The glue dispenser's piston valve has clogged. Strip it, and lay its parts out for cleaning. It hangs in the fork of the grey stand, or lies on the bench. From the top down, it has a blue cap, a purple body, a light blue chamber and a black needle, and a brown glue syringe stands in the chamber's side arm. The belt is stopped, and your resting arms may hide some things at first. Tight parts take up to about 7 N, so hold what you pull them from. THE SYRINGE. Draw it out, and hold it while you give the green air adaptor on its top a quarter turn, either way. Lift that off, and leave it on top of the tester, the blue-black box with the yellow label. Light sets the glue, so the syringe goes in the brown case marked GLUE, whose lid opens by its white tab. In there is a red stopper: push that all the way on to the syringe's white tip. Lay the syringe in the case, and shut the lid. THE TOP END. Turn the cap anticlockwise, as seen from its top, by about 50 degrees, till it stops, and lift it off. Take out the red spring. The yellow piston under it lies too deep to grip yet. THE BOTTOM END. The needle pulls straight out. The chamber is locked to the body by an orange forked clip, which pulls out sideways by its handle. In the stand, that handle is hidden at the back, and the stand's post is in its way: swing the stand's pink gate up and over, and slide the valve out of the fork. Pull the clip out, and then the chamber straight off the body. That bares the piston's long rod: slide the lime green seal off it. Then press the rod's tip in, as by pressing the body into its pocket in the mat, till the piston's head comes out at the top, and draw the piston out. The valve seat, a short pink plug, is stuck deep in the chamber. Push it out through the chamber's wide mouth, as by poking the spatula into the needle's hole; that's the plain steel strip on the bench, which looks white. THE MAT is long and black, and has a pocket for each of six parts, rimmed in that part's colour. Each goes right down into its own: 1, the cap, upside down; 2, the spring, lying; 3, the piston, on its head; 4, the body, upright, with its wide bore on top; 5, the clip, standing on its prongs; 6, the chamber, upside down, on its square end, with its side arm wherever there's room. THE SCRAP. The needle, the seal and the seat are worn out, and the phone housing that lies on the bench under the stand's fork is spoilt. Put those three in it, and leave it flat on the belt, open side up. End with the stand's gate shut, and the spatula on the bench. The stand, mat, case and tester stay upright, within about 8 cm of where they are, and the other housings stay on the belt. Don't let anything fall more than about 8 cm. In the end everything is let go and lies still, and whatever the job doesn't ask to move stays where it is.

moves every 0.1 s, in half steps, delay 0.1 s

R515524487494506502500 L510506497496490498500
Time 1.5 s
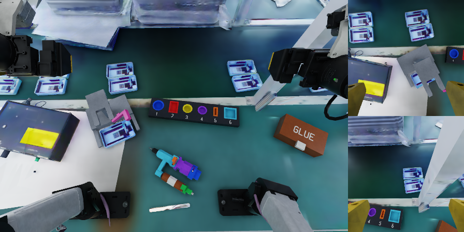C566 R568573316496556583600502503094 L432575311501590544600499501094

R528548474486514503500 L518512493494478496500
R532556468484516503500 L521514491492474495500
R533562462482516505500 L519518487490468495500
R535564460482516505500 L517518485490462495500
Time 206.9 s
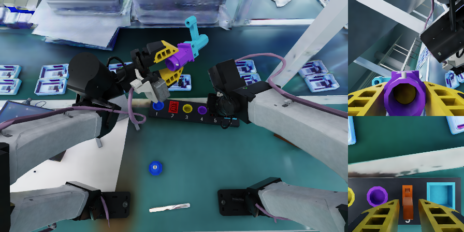C566 R539635318505591542599499489023 L505578320593485533528588462038

R498494504
R500494504
R500494504 L490498499486500493490
R500494504 L482498501473502486490
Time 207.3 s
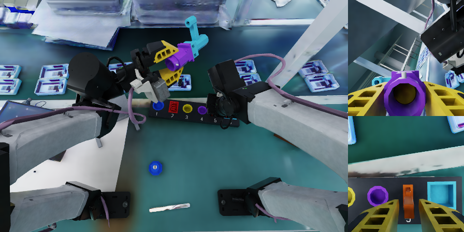C566 R539635317505591542599500488023 L505578320593485533528588462038

R500494504 L478498499461504481490
R500494504 L474498494453504477490
R500494504 L475502490449506477490
R498494504 L475506488447508476490
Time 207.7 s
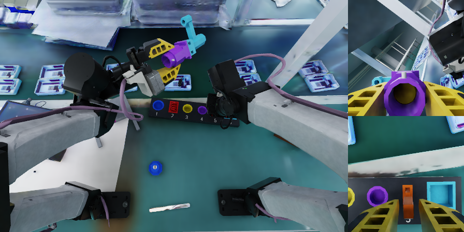C566 R539635318506590542599499488023 L503576321592483535534578448038

R498494504 L475506490447508476490
R498494504 L477508490446508474490
R500496502 L477510488446508474490
L477508486446508474490
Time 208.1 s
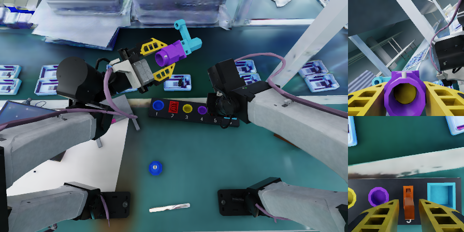C566 R539634318506590543599499488023 L499575320591481537541560431038

L477508490448508474490
L477506490448508474490
R502470500500500502500 L479510491449508477490
R502440500 L479510491451508477490
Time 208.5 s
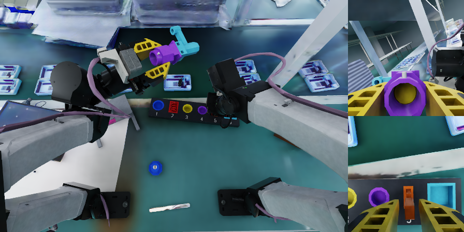C566 R539634318506590543599499488023 L496575320590479539544536418038

R502428502502500504500 L483510491459506481490
R496440498503498510500 L483512491459508479490
R493468487497496514500 L481512491455508479490
R483478483496492526500 L478514493451508477490
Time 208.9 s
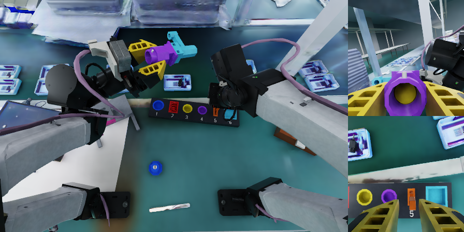C566 R538623320503588546599503488023 L494575320588478542545512411038

R471468488500490536500 L478514493450508475490
R458452495505488546500 L479512491450508475490
R448442496506484553500 L477512490448508472490
R444440498506482557528 L477512490448508472490
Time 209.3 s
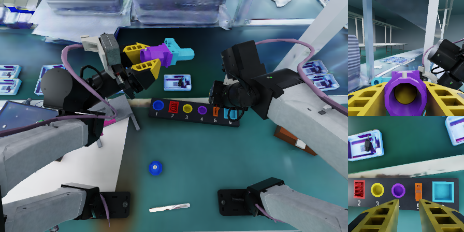C566 R535619318489588547598517490023 L491575320587478544543489410038

R442440498508482559528 L476514492448508472490
R440438498510482559515 L476516492448508472490
R438436500512482561500 L476516492450508473490
R438436502512482561500 L477514490450510473490
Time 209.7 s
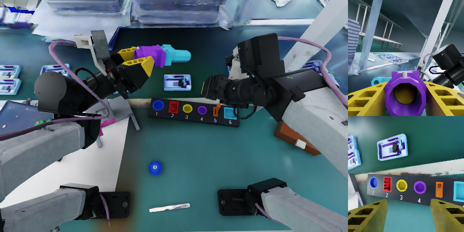C566 R530611318467581549591540496051 L487575320585477547537463415038

R438438500512482561500 L477514490450510473490
R440442498512482561500 L477514488450510473490
R440444496512480561500 L477516488450510473490
R444444496512480561500 L477516488450510473490
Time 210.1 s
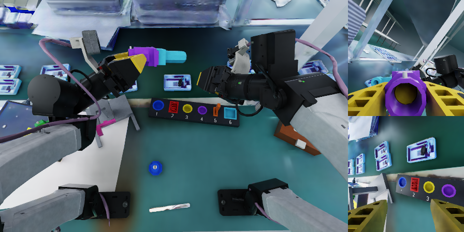C566 R522602319442564550576565503051 L483576320583477550527437427038

R444440496514480561500 L477518488448510472490
R442436494514480563500 L477518488448510474490
R442430492516480563500 L477520486446510474490
R444424492518480561500 L477524488444510474490
